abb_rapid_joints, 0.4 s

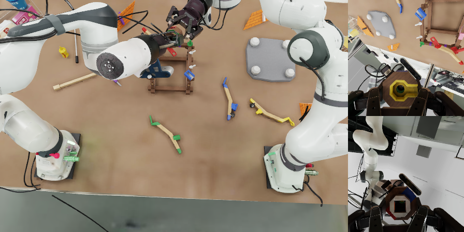R joints 8 44 36 -78 65 71 52, 327 10 455, -89 44 15, -46 -84 -28, 57. L joints -36 -23 -25 -136 49 156 77, 311 17 457, 71 -41 -58, 16 89 -44, 57. Camera -262 -6 1205, 35 0 -94, 5 -100 2
T_ROB_R: MoveAbsJ [7.8,44.0,36.4,-78.0,65.3,71.5,51.7], vmax, fine, tool0;
T_ROB_R: g_MoveTo 56.8;
T_ROB_L: MoveAbsJ [-36.4,-23.4,-25.2,-136.0,48.5,155.8,76.9], vmax, fine, tool0;
T_ROB_L: g_MoveTo 56.6;

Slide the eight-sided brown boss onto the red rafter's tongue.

T_ROB_R: MoveAbsJ [7.8,43.9,36.3,-78.0,65.3,71.4,51.7], vmax, fine, tool0;
T_ROB_R: g_MoveTo 71.1;
T_ROB_L: MoveAbsJ [-36.4,-23.3,-25.2,-135.9,48.7,155.8,76.9], vmax, fine, tool0;
T_ROB_L: g_MoveTo 16.9;
